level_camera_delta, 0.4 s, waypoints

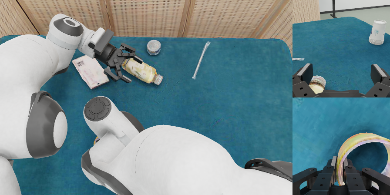R -120 823 185, 0 100 -1, -83 0 -55, 7. L -45 711 416, 85 33 -42, -44 0 -90, 85. Camera 860, -1 92 40, 100 1 0

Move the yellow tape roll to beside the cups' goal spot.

R497505500501499500528 L500500500500500500500
